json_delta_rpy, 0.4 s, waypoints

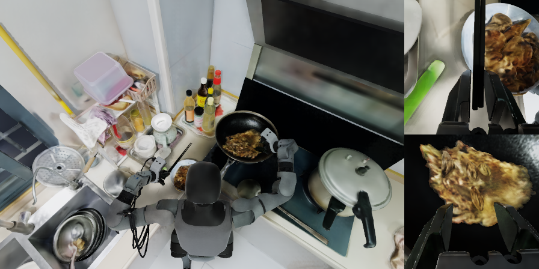R 354 -253 164, 44 52 -74, 76 -65 -1, 46. L 208 193 75, 50 -49 -71, -55 -82 17, 13. Camera -176 17 999, 56 2 -83, 7 -100 3

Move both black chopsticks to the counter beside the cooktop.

{"right": {"position": {"x": 0.0, "y": -0.3, "z": 0.1}, "grip": 0.57}, "left": {"position": {"x": 122.9, "y": -44.9, "z": -18.2}, "rotation": {"roll": 16.2, "pitch": -11.5, "yaw": -21.8}, "grip": 0.00}}
